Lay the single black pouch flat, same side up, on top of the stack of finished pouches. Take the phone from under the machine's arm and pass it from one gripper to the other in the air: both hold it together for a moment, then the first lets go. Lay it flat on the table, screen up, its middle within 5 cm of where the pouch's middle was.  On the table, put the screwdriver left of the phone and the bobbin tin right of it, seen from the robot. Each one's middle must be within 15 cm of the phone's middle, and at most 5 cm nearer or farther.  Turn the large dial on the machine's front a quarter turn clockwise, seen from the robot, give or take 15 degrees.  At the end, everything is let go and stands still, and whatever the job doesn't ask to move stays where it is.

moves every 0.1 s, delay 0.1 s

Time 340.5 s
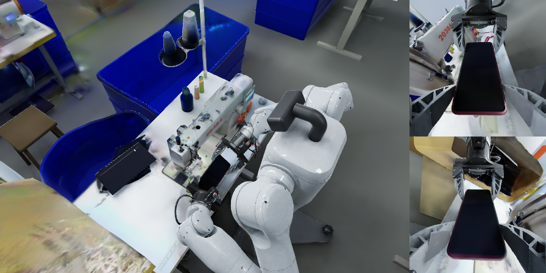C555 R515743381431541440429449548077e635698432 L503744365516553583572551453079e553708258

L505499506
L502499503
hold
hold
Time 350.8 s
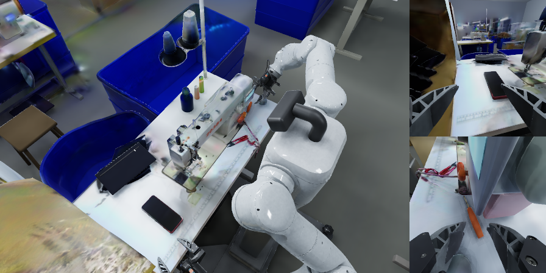C555 R564762491442571460433486573043e608661459 L469737301434529569572500569078e587698275

R495515493
R495517493e499514499
R498514497e503514498
R499509501
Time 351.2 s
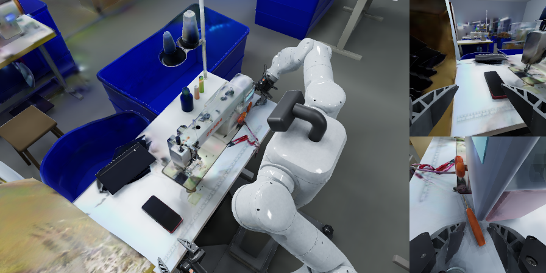C555 R561767489442571459433486573043e606664459 L469737301434529569572500569078e587698275

R502506501
R501503499
hold
hold
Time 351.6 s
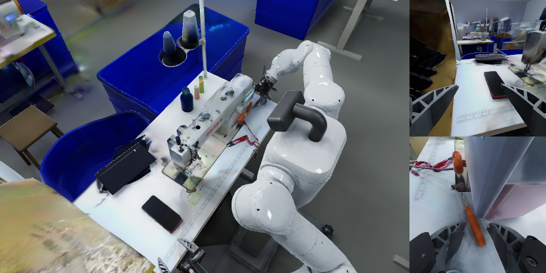C555 R561769489442570460433486573043e606667459 L469737301434529569572500569078e587698275

hold
R501501500500500500460
R501502500500501500460
R501502500500501500472
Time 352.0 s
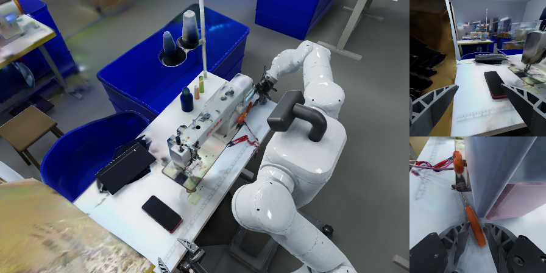C555 R561769489441570460433486573022e606667459 L469737301434529569572500569078e587698275

R502501499500500500485
R502501499500500500486
R502501499499500499486
R502501499
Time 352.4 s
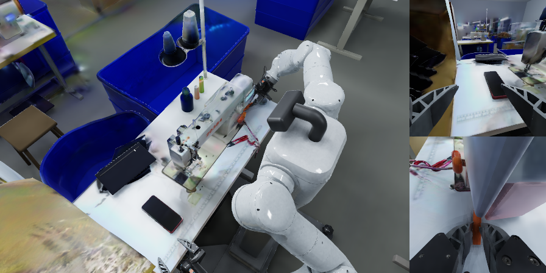C555 R561769489441570460434486574015e606667459 L469737301434529569572500569078e587698275

hold
hold
hold
R507496498
R514491495
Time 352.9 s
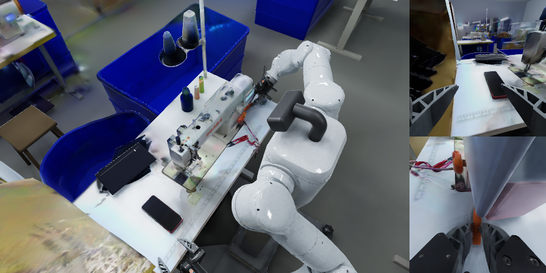C555 R562769488442571460433487573015e608666459 L469737301434529569572500569078e587698275

R521479490501500501490
R524469487
R514467471506493507490e581497464
R504470456511484511490e587519447
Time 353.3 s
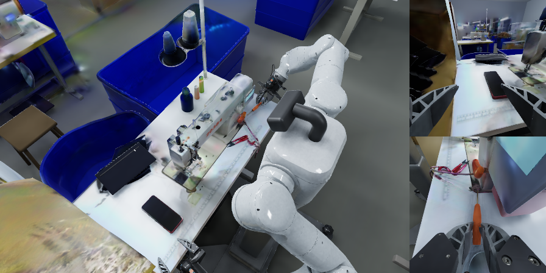C555 R573763482446573459430488570015e623661453 L469737301434529569572500569078e587698275

R492471445516479514490e576526441
R485475442517479515490
R483480439513483510490
R483486437508488505490
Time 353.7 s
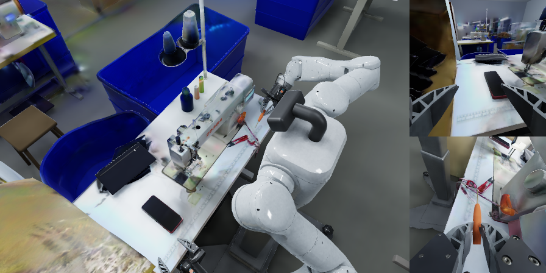C555 R573755460449575459416466543015e650668434 L469737301434529569572500569078e587698275

R474489439502498500490
R468492441498506496490e507488492
R463495444493514492490e497483510
R462498446488519488490
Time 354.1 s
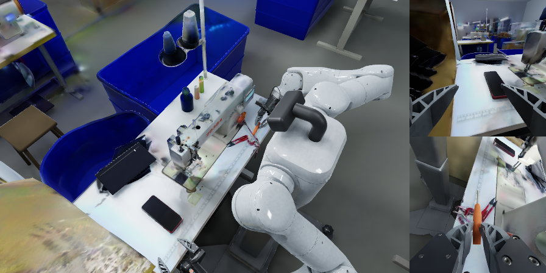C555 R562752437449578462417468545015e655668426 L469737301434529569572500569078e587698275

R461499452486521488490
R461500457486521489490
R460501456487522489490
R459501452488522488490e441484554
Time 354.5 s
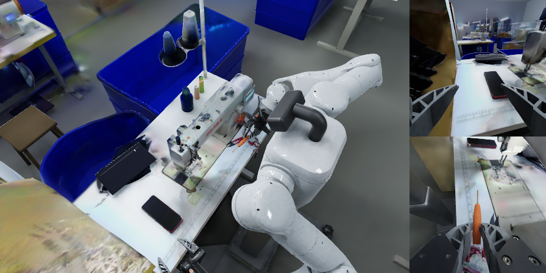C555 R545753420450579465435493576015e646665437 L469737301434529569572500569078e587698275

R461502447490518489490e420477557
R463506442492515490490
R468507439496511492490
R469506437498508494490
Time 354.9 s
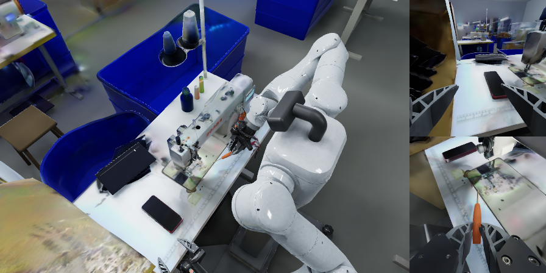C555 R528754401451582470462511592015e615660456 L469737301434529569572500569078e587698275

R472506434500504496490
R472506434502502498490e414539488
R470505436502501499490e422545476
R469505435502501500490
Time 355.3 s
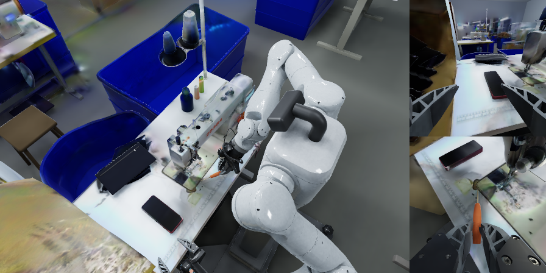C555 R516756378453585477472510595015e578668457 L469737301434529569572500569078e587698275

R463504440503499502490
R460503442503498503490
R454502450503498505490e457528454
R452502452502496506490e467525455
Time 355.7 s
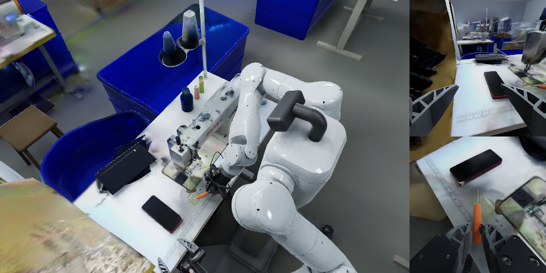C555 R500758356450585482471503596015e552681441 L469737301434529569572500569078e587698275

R448502458502496507490
R445500462502494508490
R442500467502493509490
R440499470502494509490e481504463
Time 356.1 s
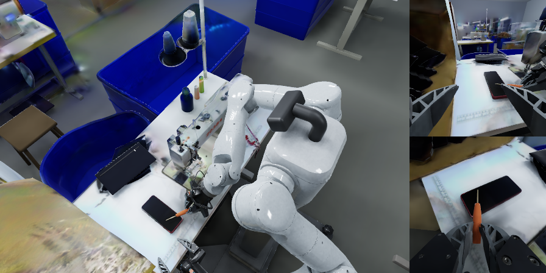C555 R479759339443580480463497593015e539687424 L469737301434529569572500569078e587698275

R440499471502494509490e484505461
R442500469502494509490
R451508474502495507490
R460516479501497505490
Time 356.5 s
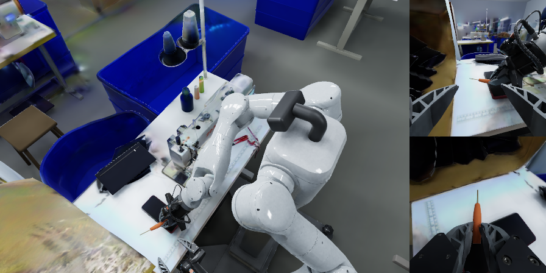C555 R456759326435572476454489588015e533688408 L469737301434529569572500569078e587698275

R474523487e501515468
R485526491e505518473
R495521495
R499511498
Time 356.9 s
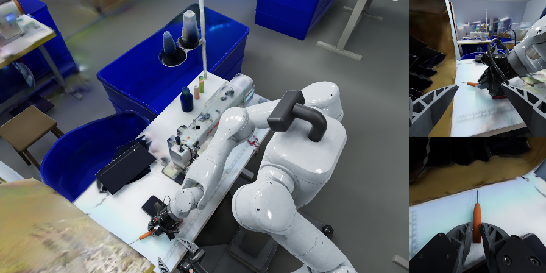C555 R446768321433570475453486587015e532692396 L469737301434529569572500569078e587698275

R500504500
hold
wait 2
R502498501500500500518
R503495502500500500518
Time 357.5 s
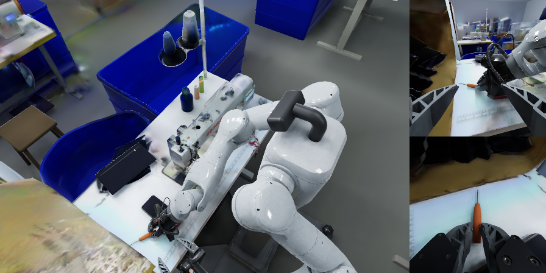C555 R446769321433570475453486587016e532693395 L469737301434529569572500569078e587698275

R508485504500500500514
R510476505
R520468511e508502533
R529464518e513504542
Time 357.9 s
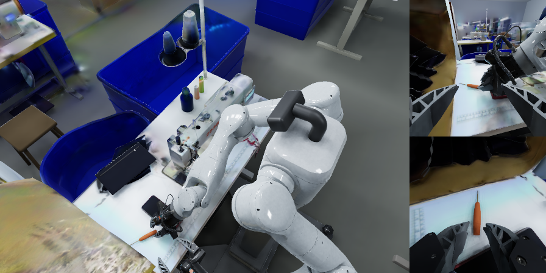C555 R450763323434571476453486587031e533692402 L469737301434529569572500569078e587698275

R541476529498500499500
R549488538
R551495545499500499500
R552496544e542505552
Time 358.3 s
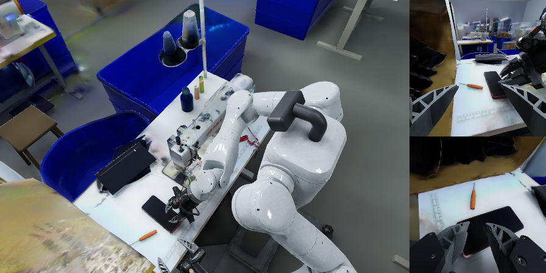C555 R468756336434571475453487587031e542693421 L469737301434529569572500569078e587698275

R551496545499500499500e548503550
R552497545498500498500
R550496547498499499500
R549496549499498499500
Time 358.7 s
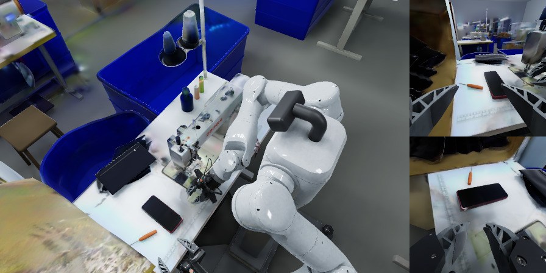C555 R489755353436572473452489587031e561692441 L469737301434529569572500569078e587698275

R547496552499498500500
R545496552499498500500e575471532
R544497555499498500500e582468523
R544497555499498500500
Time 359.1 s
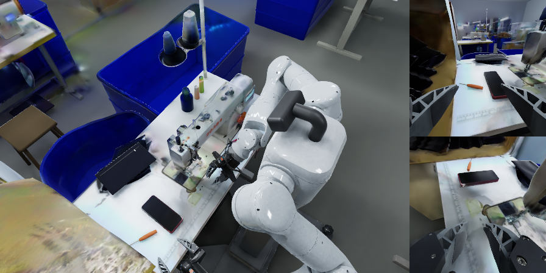C555 R508754373437571468447492585031e587681455 L469737301434529569572500569078e587698275

R542497558500499500500
R540496558500500500500
R540497559500502500500
R539497559500504500500
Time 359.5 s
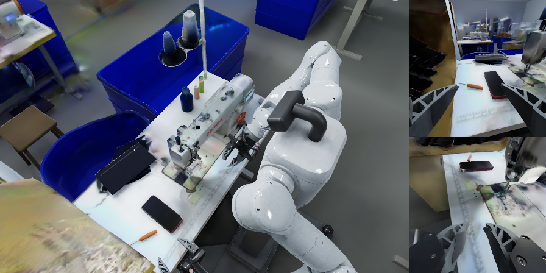C555 R526753394439571464444493582031e620666455 L469737301434529569572500569078e587698275

R540498561500507499500
R540498561500509499500
R539498561501511499500
R539499561502512499500e526475472
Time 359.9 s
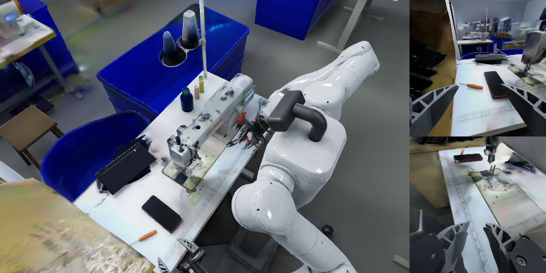C555 R543753416438571467450496587031e644657441 L469737301434529569572500569078e587698275

R539500560501513498500e517475478
R542503558500514496500
R539502561501516497500
R536502563501516497500
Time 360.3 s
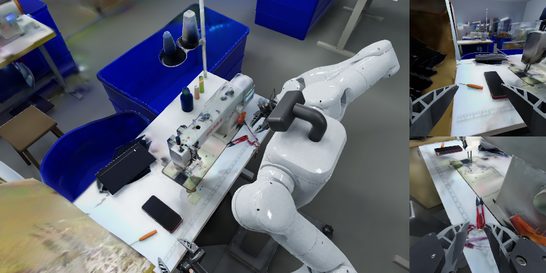C555 R559753439435573479467498594031e652649431 L469737301434529569572500569078e587698275

R533503564501516496500e500492498
R531502565501517496500e496493503
R530505563500517496500
R528506564500518496500
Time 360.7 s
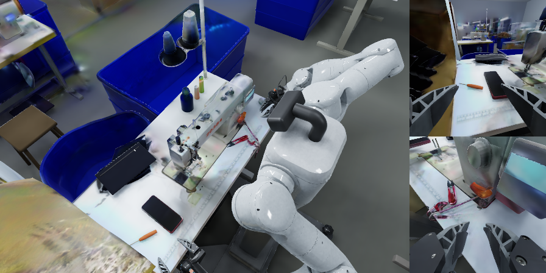C555 R573755464436576494491500600031e653647430 L469737301434529569572500569078e587698275

R526506565501519496500
R525504566501518496500
R519503553500514497500
R513502540501511498500e490502513
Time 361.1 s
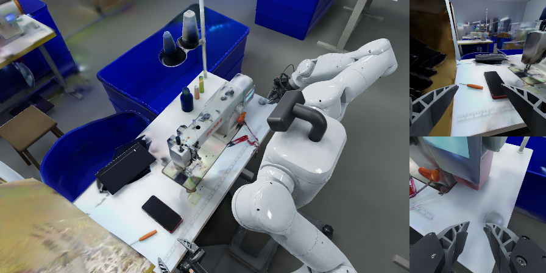C555 R585758488441581509517501599031e650649433 L469737301434529569572500569078e587698275

R504500521501505499500e493499508
R502500506
R498499501
R498498502
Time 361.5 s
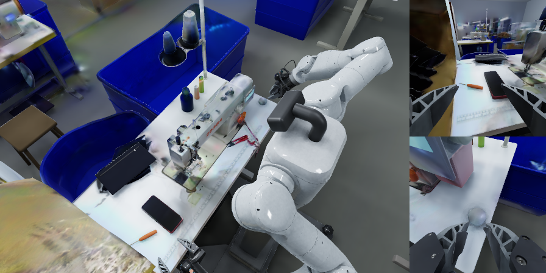C555 R588758496444581514524500597031e648650436 L469737301434529569572500569078e587698275

R498498502
R498498501
hold
hold
R496504501500500500530
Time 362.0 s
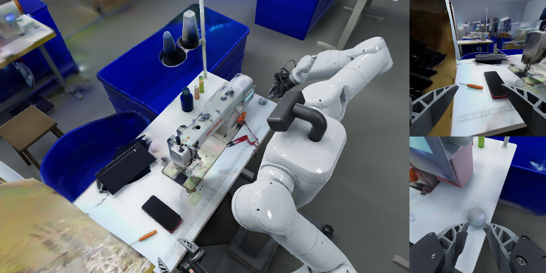C555 R587758496443581514523500597031e648650436 L469737301434529569572500569078e587698275

R493508501500500500530
R490513501500500500518
R489516501
R489516500
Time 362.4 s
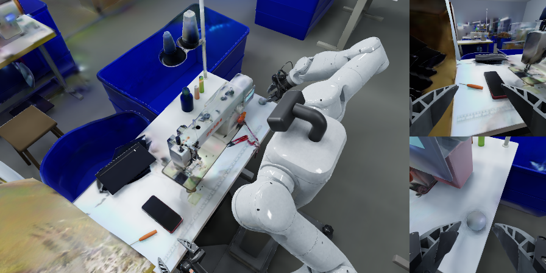C555 R584762497443581514523499597061e646652439 L469737301434529569572500569078e587698275

R491516500
R494515501
R496514501
R498511501
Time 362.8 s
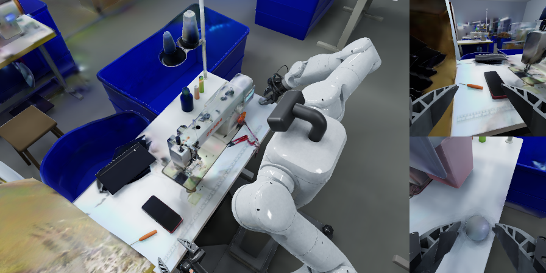C555 R580767497443581514523499597061e642655442 L469737301434529569572500569078e587698275

R499509500
R500505500
R501502499
hold
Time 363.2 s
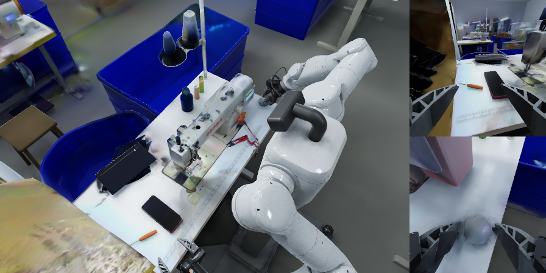C555 R579770497443581514523499597061e641656444 L469737301434529569572500569078e587698275

hold
hold
R501501500500501500470
R501501500500501500470
R500501499499500500482
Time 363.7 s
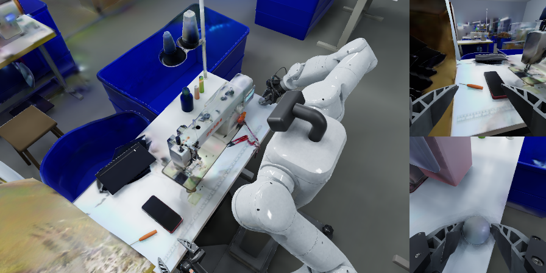C555 R580770498443581514524499597047e641656444 L469737301434529569572500569078e587698275

R500500499499500500487
R501500500500500500487
R500500500500500500487
R500500500
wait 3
R504491499
R508481498
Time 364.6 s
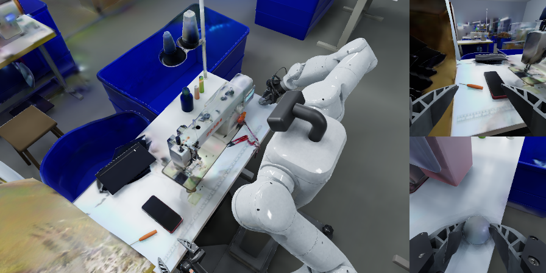C555 R580770497444581514524500597045e641656443 L469737301434529569572500569078e587698275

R501473482501495502490
R493470464501490504490
R483477448500486505490
R478484442500483505490
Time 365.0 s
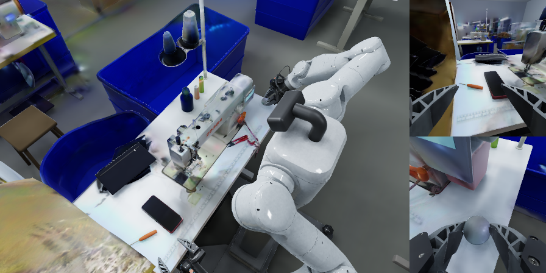C555 R580761486441580508514500599045e647650437 L469737301434529569572500569078e587698275

R474488437499482505490
R475489437499483505490e501486495
R472490438500484505490e498487499
R472492437499484504490
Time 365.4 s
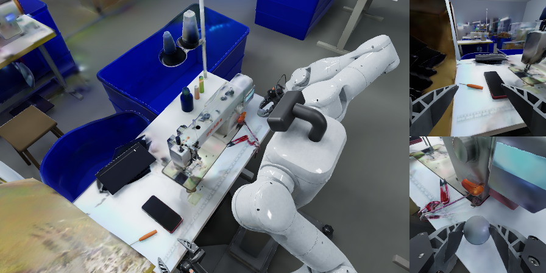C555 R570756462436576493489500599045e650646433 L469737301434529569572500569078e587698275

R468492438499485504490
R465493441499486504490
R461495441499486503490
R459496443499487503490
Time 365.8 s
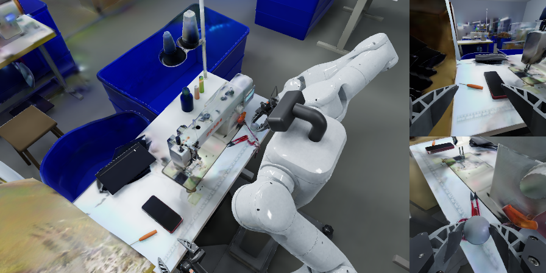C555 R558754438436574479469500595045e648646436 L469737301434529569572500569078e587698275

R457496443498489503490
R457497444498490503490e475523526
R456496443498493503490
R458498442498496502490
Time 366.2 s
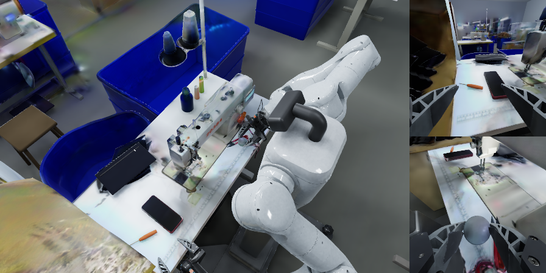C555 R542754416437572470457500590045e639655444 L469737301434529569572500569078e587698275

R458498441498498502490
R457498441497501502490
R459498440496504501490
R460499439496506501490
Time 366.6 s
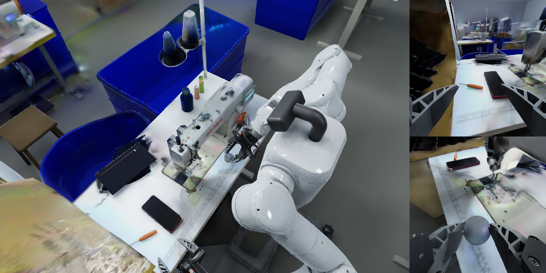C555 R525755395436571471459501591045e623672452 L469737301434529569572500569078e587698275

R458499439497508501490e443569489
R458500440497509500490e444574474
R456502442497509499490
R454505446498508498490
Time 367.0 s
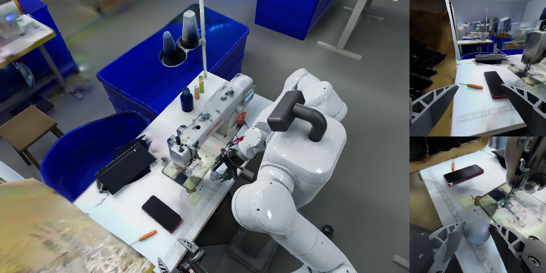C555 R508756374433571478472503596045e600697447 L469737301434529569572500569078e587698275

R449509452500504496490
R447512457502501495490
R441515468504498494490
R440518474505495492490
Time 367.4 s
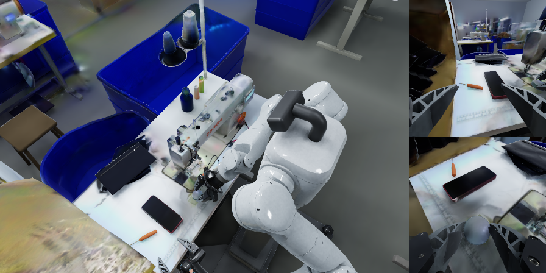C555 R489762355439577482476503597045e576713430 L469737301434529569572500569078e587698275

R449517493504497496490
R461516507502499499490
R478514511
R489507506
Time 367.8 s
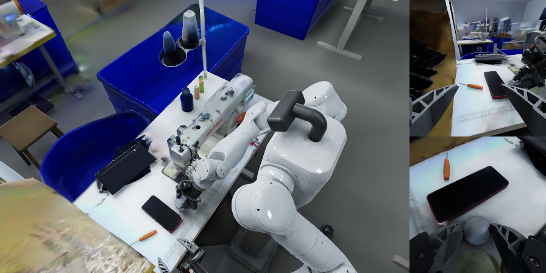C555 R472769352444581483471501596045e560712421 L469737301434529569572500569078e587698275

R498504502
R501504502e496496503
R501504502e496496503
R501504503
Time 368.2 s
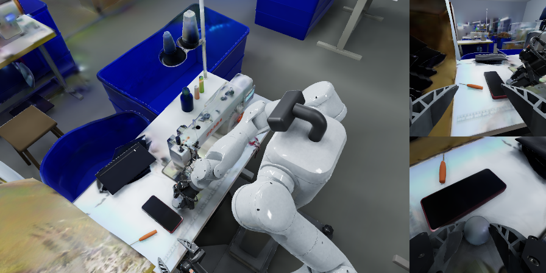C555 R470770352443581483472501596045e558711421 L469737301434529569572500569078e587698275

R501504503
R501504503
R501504503
R501504503
R501504503501501499514
R501504503501501499511
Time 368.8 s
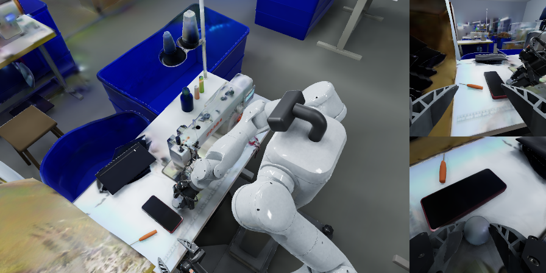C555 R470770352444581483471500596047e558710421 L469737301434529569572500569078e587698275

R501503501500500500507
hold
hold
hold
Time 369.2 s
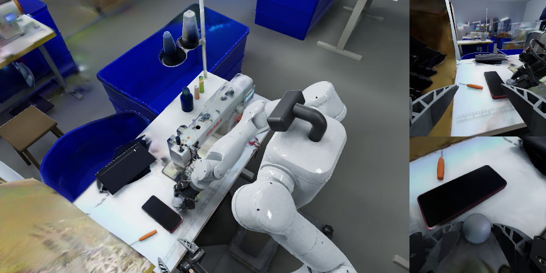C555 R470771353444581483472500596055e558710422 L469737301434529569572500569078e587698275

R501493501
R503487501
R509479498500501501500
R515473494499503502500
R525472484497504505500e511506502
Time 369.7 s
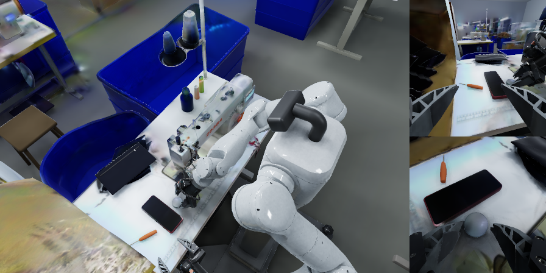C555 R473765353443581485473499596055e560711422 L469737301434529569572500569078e587698275

R532473479497506507500e515510498
R531481480498504505500
R524486482498502503500
R512493492
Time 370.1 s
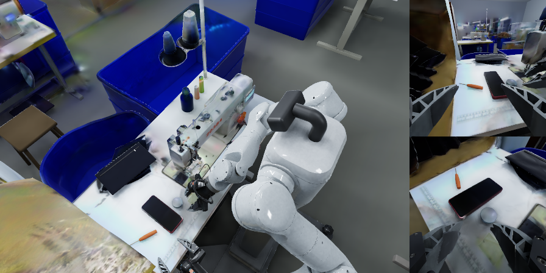C555 R483756347436576488481499598055e565714422 L469737301434529569572500569078e587698275

R505498495
hold
hold
hold
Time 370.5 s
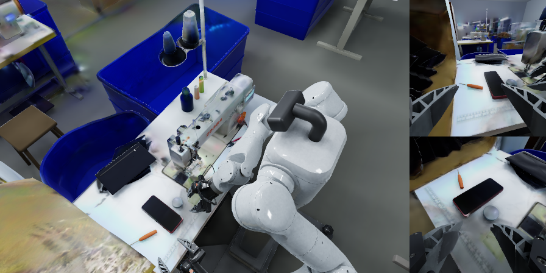C555 R485754346435575488481500598055e566715421 L469737301434529569572500569078e587698275

hold
hold
hold
hold
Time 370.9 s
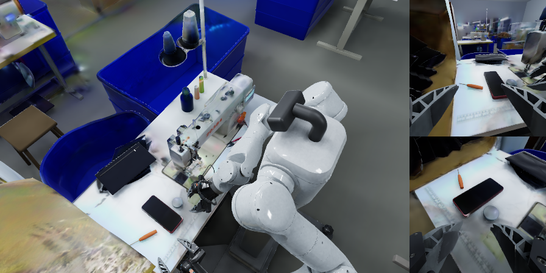C555 R485755346435575488481500598055e566715421 L469737301434529569572500569078e587698275

hold
hold
hold
hold
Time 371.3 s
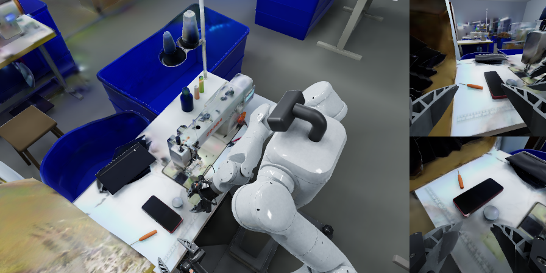C555 R485754346435575488481500598055e566715421 L469737301434529569572500569078e587698275

hold
hold
hold
hold
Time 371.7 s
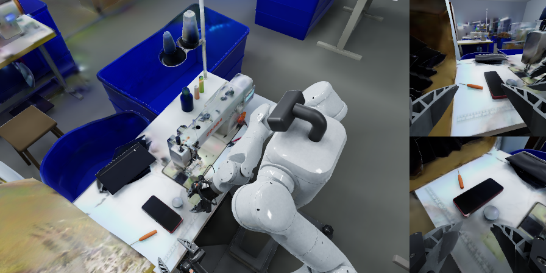C555 R485754346435575488481500598055e566715421 L469737301434529569572500569078e587698275

done
